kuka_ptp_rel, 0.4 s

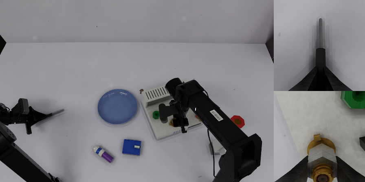R joints 25 102 87 -75 0 -70, 296 -166 84, 0 0 -100, 100 10 0, 34. L joints 45 125 88 -74 46 118, 324 455 16, 34 -69 -64, -90 -44 0, 13. Camera -45 -5 877, 52 2 -85, 2 -100 -1

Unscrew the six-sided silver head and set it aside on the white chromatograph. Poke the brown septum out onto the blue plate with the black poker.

R: PTP_REL {A1 -0.09, A2 0.02, A3 1.20, A4 -1.21, A5 0.05, A6 -0.07}
R: GRIP(21.8)
L: PTP_REL {A1 0.01, A2 -0.19, A3 0.15, A4 -0.31, A5 0.02, A6 0.12}
L: GRIP(0.2)
